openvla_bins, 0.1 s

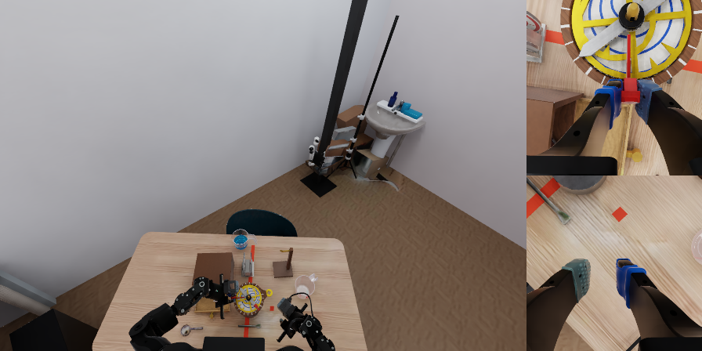R 87 572 925, -35 36 87, 70 -51 50, 24. L -130 520 980, 53 52 67, 15 72 -68, 12. Camera 1204, 1 -71 -71

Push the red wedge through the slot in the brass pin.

128 128 128 128 128 128 65 129 128 129 127 125 128 0
